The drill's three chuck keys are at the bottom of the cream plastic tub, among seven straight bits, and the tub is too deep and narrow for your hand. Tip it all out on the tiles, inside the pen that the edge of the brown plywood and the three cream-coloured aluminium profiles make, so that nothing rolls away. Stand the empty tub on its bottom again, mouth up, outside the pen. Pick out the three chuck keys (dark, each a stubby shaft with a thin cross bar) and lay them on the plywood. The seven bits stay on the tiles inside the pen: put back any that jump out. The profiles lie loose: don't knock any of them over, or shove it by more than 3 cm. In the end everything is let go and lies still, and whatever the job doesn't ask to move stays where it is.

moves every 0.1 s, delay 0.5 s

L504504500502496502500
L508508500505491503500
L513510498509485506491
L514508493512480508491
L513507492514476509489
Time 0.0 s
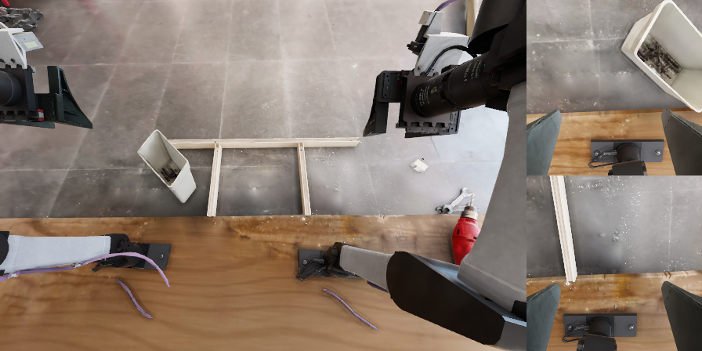C567 R566584309501588548600502495087 L390585317503588547600498497087

L509509493514473509494
L507510495514472509491
L505510496515471509494
L504508498516470509491
L503507499518470509494
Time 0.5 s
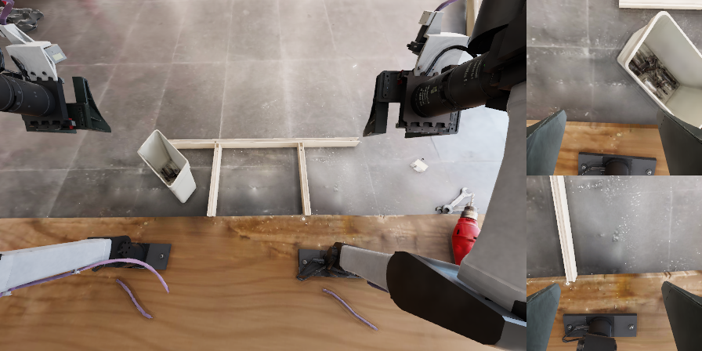C567 R566584309501588548600502495087 L398592317492583555600504508076

L504506501520470509491
L505507502520470510494
L505515502520470510492
L506520504521471509494
L502511505519478506500
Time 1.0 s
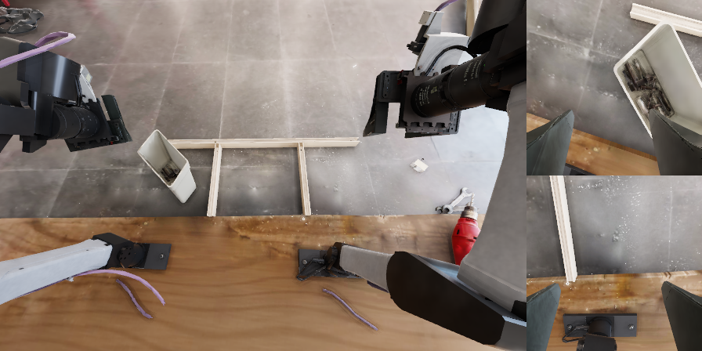C567 R566584309501588548600502495087 L405599315470575559594513532064

L499509507518485503500
L497509506514491501500
L497512504510494502500
L498511503507496502500
L499510503505498502500
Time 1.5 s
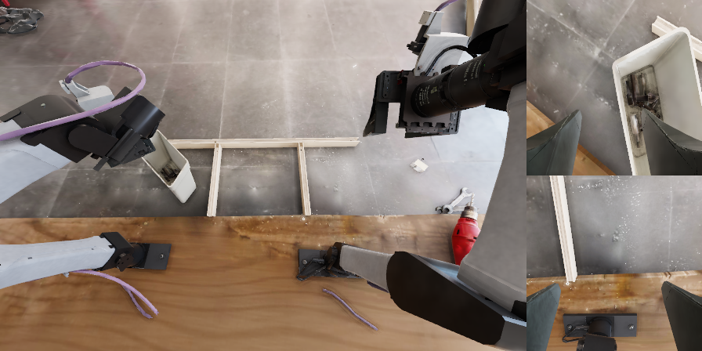C567 R566584309501588548600502495087 L410608313442560555577519560052

L499508503505499502500
L499506502504499503500
L499505501503499503500
L499505502503499503500
L499506502503500503500
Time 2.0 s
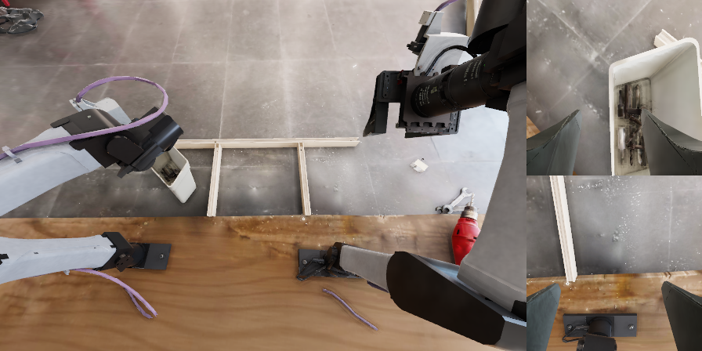C567 R566584309501588548600502495087 L410615314436554554570512571052

L500503503503500503500
L500500502503500503500
L500498503503500503500
L499497502503500503500
L499497502502501503500
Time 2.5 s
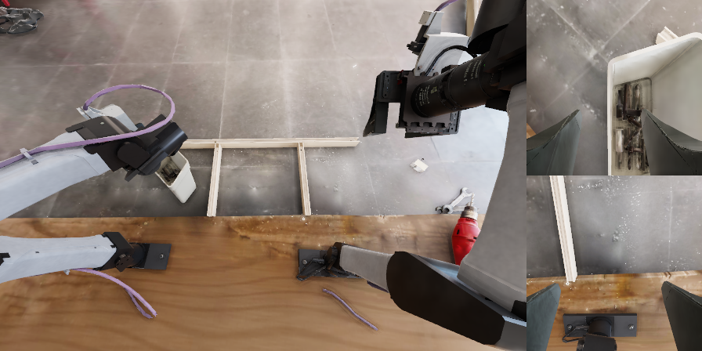C567 R566584309501588548600502495087 L409619313435553554569512572052

L499497502502501503500
L499497502502501503500
L499497502502501503500
L499497502502501503500
L499497502502501503500
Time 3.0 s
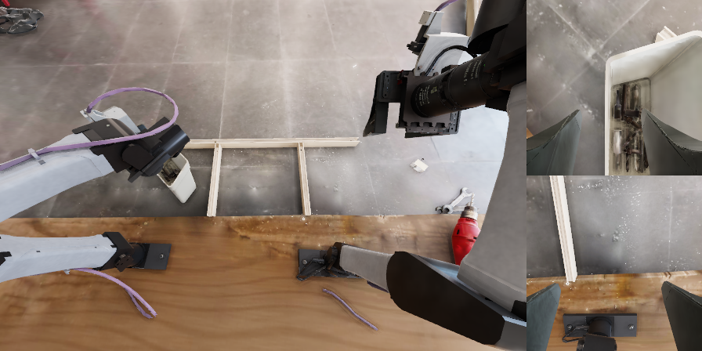C567 R566584309501588548600502495087 L410620314434553554568511572052

L499497502502501503500
L499497502502501503500
L499497502
L499498501
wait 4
L498514498
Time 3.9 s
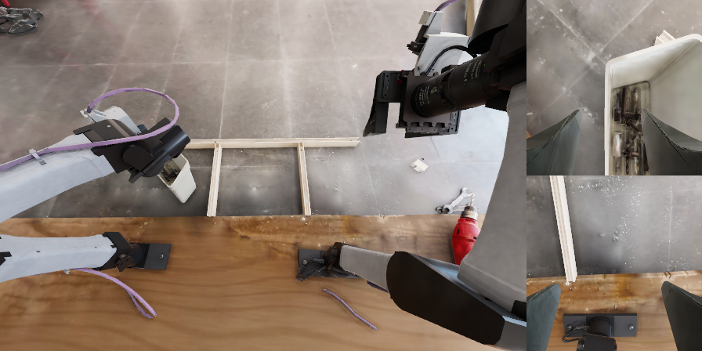C567 R566584309501588548600502495087 L409619314434551555568511572052

L495529497
L493536494
L493534494
L494524496
L495517497
L497509499498499501460
